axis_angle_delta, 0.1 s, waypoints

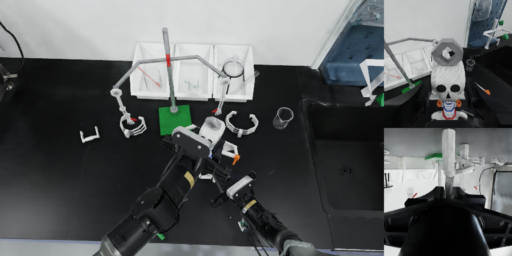R 412 -89 91, 77 60 -20, -61 79 1, 8. L 427 -42 307, 83 -43 -34, -47 -88 -3, 45. Camera 170 -13 839, 47 2 -88, 4 -100 0

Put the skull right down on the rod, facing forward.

right position: 0.0 0.0 -0.2; rotation: -0.95 -0.14 0.29 0.8; gripper: 0.0
left position: 0.0 0.0 0.4; rotation: -0.24 -0.80 0.55 0.6; gripper: 6.8
